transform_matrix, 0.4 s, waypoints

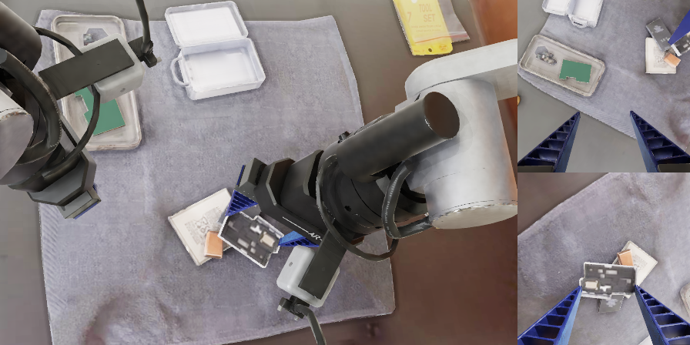R 324 -71 40, 0 24 -97, 48 85 21, 70. L 397 123 85, 22 -45 -87, -89 -45 0, 70. Camera 141 201 711, 32 -37 -87, -17 -93 33
right matrix: -0.879 0.477 -0.001 0.324 0.463 0.852 0.243 -0.071 0.117 0.213 -0.970 0.040; gripper: 0.070
left matrix: 0.390 -0.893 0.225 0.397 -0.773 -0.450 -0.448 0.123 0.501 0.001 -0.865 0.085; gripper: 0.070

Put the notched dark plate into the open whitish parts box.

right matrix: -0.803 0.595 0.028 0.338 0.581 0.773 0.255 -0.071 0.130 0.221 -0.967 0.072; gripper: 0.029
